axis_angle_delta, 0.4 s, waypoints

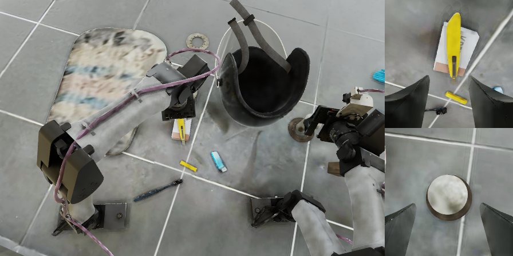R 264 -433 116, 76 -16 -62, -21 -98 0, 83. L 303 28 104, 24 3 -97, 8 -100 -1, 50. Camera 66 3 728, 30 -3 -95, -3 -100 2

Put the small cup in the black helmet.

right position: 1.0 -0.3 -3.8; rotation: 0.53 -0.83 -0.15 0.4; gripper: 8.2
left position: 0.3 -0.6 -4.2; rotation: -0.37 -0.61 0.70 1.3; gripper: 5.0
